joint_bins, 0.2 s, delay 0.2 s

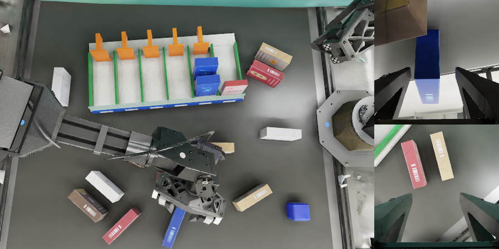R joints -43 -43 46 1 60 -1, 154 -295 215, 29 33 -90, 75 -67 0, 44. L joints -13 43 -22 -31 75 -72, -215 -15 51, -46 17 -87, -36 -93 1, 40. Camera -137 -3 677, 21 -3 -98, 1 -100 4

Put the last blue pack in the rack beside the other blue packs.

128 128 128 128 128 128 195 128 128 129 128 128 128 181
